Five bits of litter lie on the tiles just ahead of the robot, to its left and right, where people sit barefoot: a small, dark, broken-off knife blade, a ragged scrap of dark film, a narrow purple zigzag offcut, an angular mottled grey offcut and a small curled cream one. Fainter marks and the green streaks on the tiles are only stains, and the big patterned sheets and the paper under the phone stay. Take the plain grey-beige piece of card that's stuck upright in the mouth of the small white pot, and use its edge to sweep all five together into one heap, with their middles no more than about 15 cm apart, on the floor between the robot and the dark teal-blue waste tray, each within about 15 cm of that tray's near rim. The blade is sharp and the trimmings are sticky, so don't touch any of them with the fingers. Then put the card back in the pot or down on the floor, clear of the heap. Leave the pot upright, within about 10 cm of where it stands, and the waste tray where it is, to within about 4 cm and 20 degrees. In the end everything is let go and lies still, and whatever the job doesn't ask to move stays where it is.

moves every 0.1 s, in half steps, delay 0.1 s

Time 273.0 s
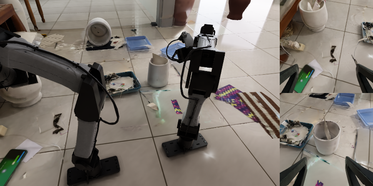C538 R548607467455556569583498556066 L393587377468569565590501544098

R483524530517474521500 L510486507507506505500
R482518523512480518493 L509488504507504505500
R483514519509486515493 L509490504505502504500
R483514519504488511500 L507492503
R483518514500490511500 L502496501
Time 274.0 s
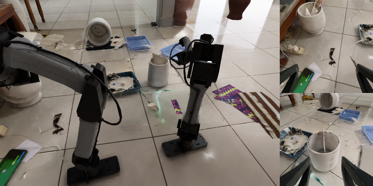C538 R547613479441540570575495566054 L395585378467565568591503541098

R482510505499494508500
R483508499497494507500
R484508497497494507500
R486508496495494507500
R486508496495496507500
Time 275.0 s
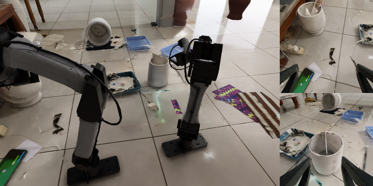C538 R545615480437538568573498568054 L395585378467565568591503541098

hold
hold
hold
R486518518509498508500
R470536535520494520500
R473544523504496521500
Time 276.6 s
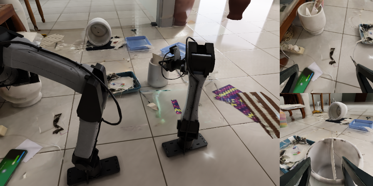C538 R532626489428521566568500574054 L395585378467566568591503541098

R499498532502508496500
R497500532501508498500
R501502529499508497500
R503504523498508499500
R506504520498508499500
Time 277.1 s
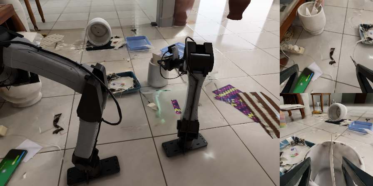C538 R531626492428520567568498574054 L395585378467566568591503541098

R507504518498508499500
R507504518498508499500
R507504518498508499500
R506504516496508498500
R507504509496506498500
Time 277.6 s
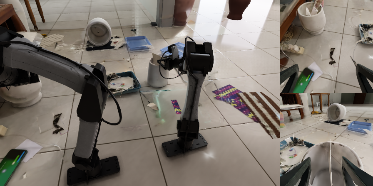C538 R531626493429520568569497573054 L395585378467566568591503541098

R506504507
R504504502
R504504502
R502504501
R502504501
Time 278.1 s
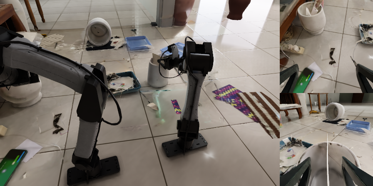C538 R531626494431521569570498571054 L395585378467566568591503541098

R503504499
hold
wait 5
R501504498500500500460
R501502498500500500460
R499504497499500502468
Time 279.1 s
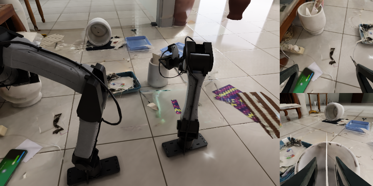C538 R531625494431521569570497571024 L395585378467566568591503541098

R501506498500500500485
R499506497
R497506497
R497506497
R501462494
R504416491
R507370490
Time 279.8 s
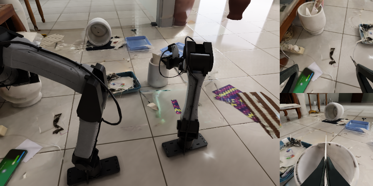C538 R531625494431523569571500571003 L395585378467566568591503541098

R507328490513498499498
R504334495526498496498
R505354498535498495498
R509370493529498497498
R513370490523498497498
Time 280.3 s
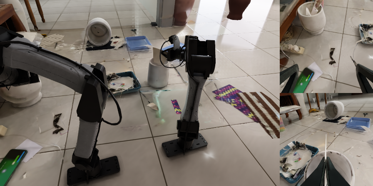C538 R532614494431527567571506570003 L395585378467566568591503541098

R528364486524498495498
R539364480527500492498
R558384471525504487498
R571404467522506484498
R573412468524508480498
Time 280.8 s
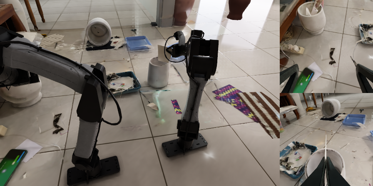C538 R540609492435533569575511565003 L395585378467566568591503541098

R573422468524510475498
R573436468518512473498
R573448473515514471498
R577468474507518468498
R585488476502524464498
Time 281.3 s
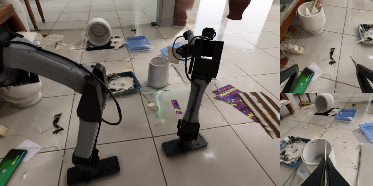C538 R552608486442540571579508561003 L395585378467566568591503541098

R580492482502524466498
R574496480500520465498
R564498473495516465498
R553484479500512470498
R553484477499512467498
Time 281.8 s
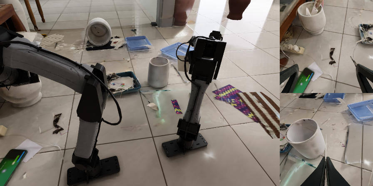C538 R564618480458559569588505548003 L395585378467566568591503541098

R556490472494512465498
R547478481500508470498
R550478480499508467498
R549486473493508466498
R553494464485510465498
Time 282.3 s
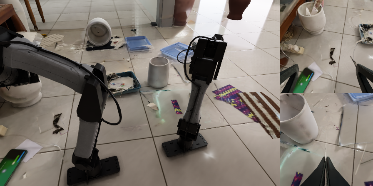C538 R571626473471574560591501542003 L395585378467566568591503541098

R554498465482508462498
R556496467480506461498
R555498469481506459498
R552496470481504459498
R548496470478504460498
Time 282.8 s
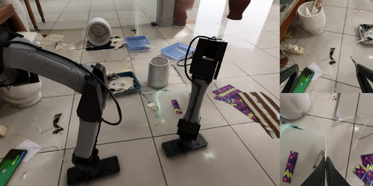C538 R577636463487591540592497538003 L395585378467566568591503541098

R542498473475502461498
R537496481476500459498
R531490489479500458498
R528486495480500456498
R523486508483502453498
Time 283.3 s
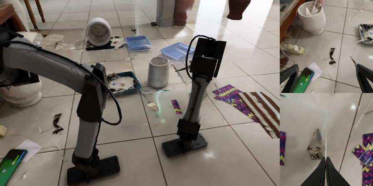C538 R580645453505599513591490539003 L395585378467566568591503541098

R519486517487506451498
R520490524495508467498
R525490524503508482498
R526486525509506493498
R520480528514504497498
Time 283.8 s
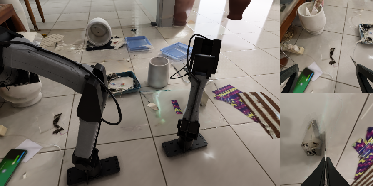C538 R580652452521598497589482543003 L395585378467566568591503541098

R518482529514504497498
R518488529514504497498
R517492527514502497498
R515498526513502499498
R513504521512502498498
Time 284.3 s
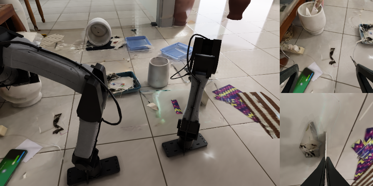C538 R581652453522598498589481542003 L395585378467566568591503541098

R513504521512502498498
R512504518511502500498
R510504517509502500498
R510504517509502500498
R510504517509502500498
R511504516509502500498
R511504516509502500498
R511504516509502500498
R511504516509502500498
R511504516508502501498
R509504515508502501498
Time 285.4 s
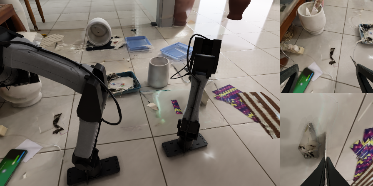C538 R581652454523597499589480542003 L395585378467566568591503541098

R509504515508502501498
R509504515508502501498
R509504515508502501498
R483504508508500501498
R455506502508498501498
R433508495508498501498
R413508489507496505498
R398506480506496511498
R393506471504498517498
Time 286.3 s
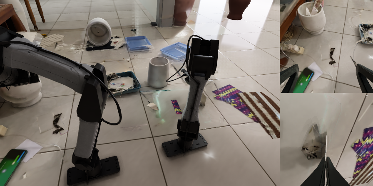C538 R576653453531595501586472542003 L395585378467566568591503541098

R392504468505504519498
R391504464505508519498
R389504465505514519498
R390504468506518522498
R389504474506524522498
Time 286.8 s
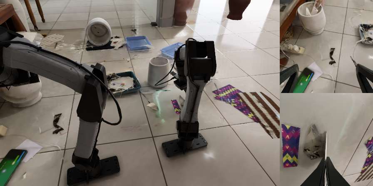C538 R561653447533594501586470541003 L395585378467566568591503541098

R386504477508528523498
R383504482508532523498
R381504488507536525498
R382504497507538525498
R378502504508538527498
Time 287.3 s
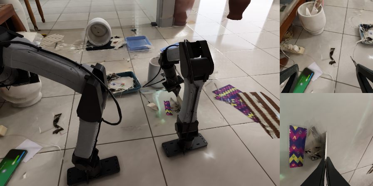C538 R545653443535593498590467529003 L395585378467566568591503541098

R373502511507536529498
R368502513508536532498
R365502514508534532498
R361500514508532532498
R359500513507530534498
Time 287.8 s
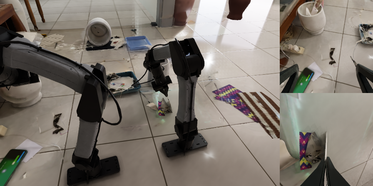C538 R531653444538592494592463514003 L395585378467566568591503541098

R361500514507530534498
R362500512505528533498
R360500511505528533498
R360500511504526532498
R358500511504524532498
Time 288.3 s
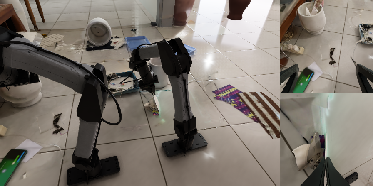C538 R514653446537593493593463503003 L395585378467566568591503541098

R359500509504522532498
R361500509504520532498
R361500509502520536498
R362500508503518538498
R376500505501516542498
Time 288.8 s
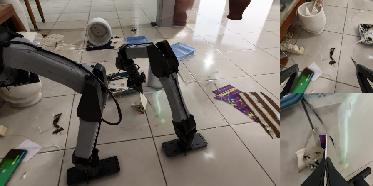C538 R498653449534594492594466495003 L395585378467566568591503541098

R385500503501514544498
R404500500499512539498
R417502497496508533498
R445486491496506529498
R468470488497504527498
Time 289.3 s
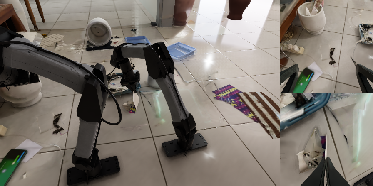C538 R489652451526596493596473489003 L395585378467566568591503541098

R479450482499504528498
R489430476500504530498
R498410475505502528498
R509392484513500525498
R478406486514498528498
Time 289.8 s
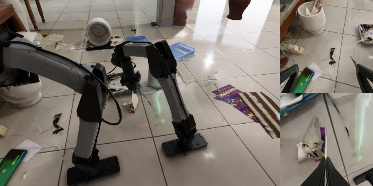C538 R489648446520597488597479489003 L395585378467566568591503541098

R444432482511496529498
R417454475509494530498
R397458471507492534498
R390458472508494536498
R388460478507496538498
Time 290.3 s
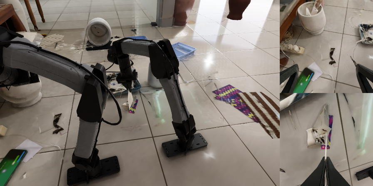C538 R481642440511599490599488493003 L395585378467566568591503541098

R388466476505494539498
R389468474504494541498
R390466472503492543498
R391464470501492542498
R392466468501490542498
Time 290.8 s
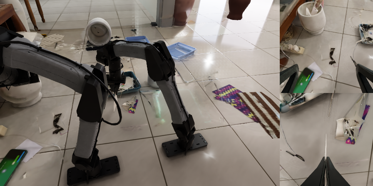C538 R464642435494599491600506498003 L395585378467566568591503541098

R390466468499490543498
R392466467499490543498
R393468465497488542498
R396468464498488540498
R397470462497488538498
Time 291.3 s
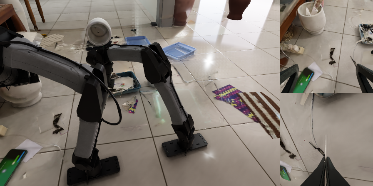C538 R445643429474596491596526505003 L395585378467566568591503541098

R397470462497488538498
R397468462496488540498
R396462464496488540498
R396458464497488538498
R393458465497488538498
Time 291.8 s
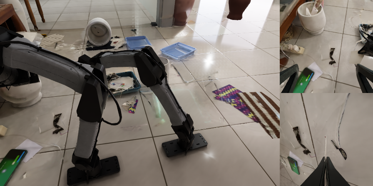C538 R429646423459590486590543511003 L395585378467566568591503541098

R389452465499488539498
R391448466499490537498
R391446466500490535498
R391444466500492530498
R391444466499492528498
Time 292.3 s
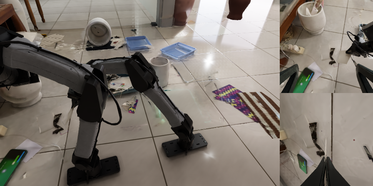C538 R411649417448584483582555516003 L395585378467566568591503541098

R397442466500494526498
R415448470500496526498
R430452474502496525498
R443462482501498522498
R449470487502498520498
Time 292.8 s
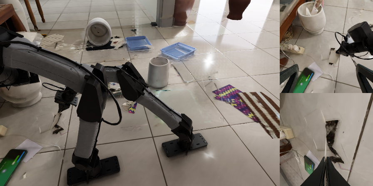C538 R397651412443580481578560517003 L395585378467566568591503541098

R458478491501498518498
R466480492503498514498
R473486493502498512498
R477490492500498509498
R480496491501498507498
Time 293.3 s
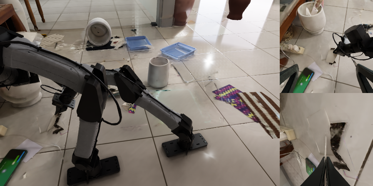C538 R393654412440578481576563517003 L395585378467566568591503541098

R482500490499498506498
R484506491
R487512490
R490516489
R494516489
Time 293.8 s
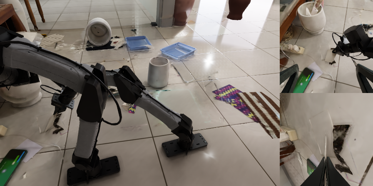C538 R391654412438576481574565518003 L395585378467566568591503541098

R497516488
R497516488
R498516488
R498516488
R498516488
R498514488
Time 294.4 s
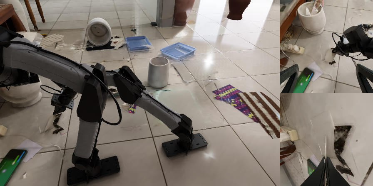C538 R391654412437575481573566518003 L395585378467566568591503541098

R500514489
R500514489
R500514489
R502514490
R501514492
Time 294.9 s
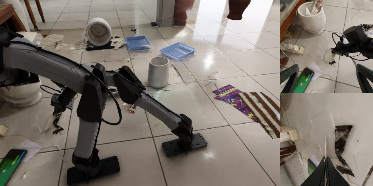C538 R391654412437575481573566518003 L395585378467566568591503541098

R501512492
R503512493
R503512493
R503512493
R503512493
R502512494
R502512494
R502512494
R502512494
R501512494
R533508495500502491498
R563504497501506487498
R588496499502508481498
R581494504502510481498
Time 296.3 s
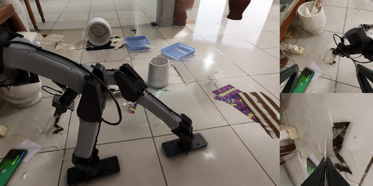C538 R394655410437575481573566518003 L395585378467566568591503541098

R577494523506510476498
R582492538508512471498
R592488549510512467498
R595490558512510466498
R597490564514506467498
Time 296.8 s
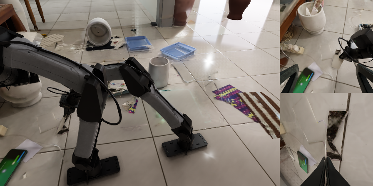C538 R407653407449584480583554516003 L395585378467566568591503541098

R601490574517504470498
R600492580519498471498
R604492582521494472498
R604492587523488473498
R604492591525482474498
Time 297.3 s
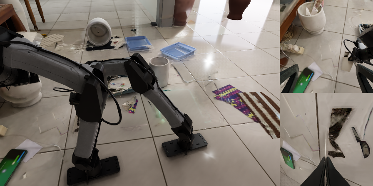C538 R421652409466591478589539523003 L395585378467566568591503541098

R605492595526478476498
R603494599527474479498
R602494603527474483498
R605494604526476485498
R608494608526476490498
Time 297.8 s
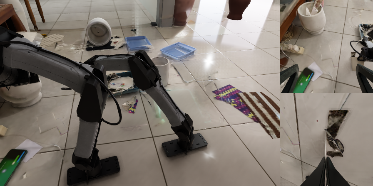C538 R435652415478594475586531540003 L395585378467566568591503541098

R607494610526478490498
R608494612526480490498
R606494611526482490498
R606494613528484490498
R608494614528486490498
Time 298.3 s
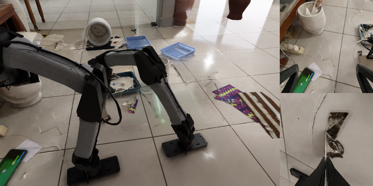C538 R448652424481594471579532552003 L395585378467566568591503541098

R609494617529488489498
R610492618530490487498
R602492612530492487498
R594492606532492488498
R578492592532494486498
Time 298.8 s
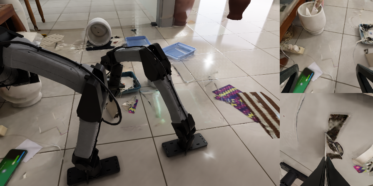C538 R459652433481593469574535558003 L395585378467566568591503541098

R567492581531498485498
R547476564531500485498
R530460552531500485498
R518418534531502485498
R495376515529502493498
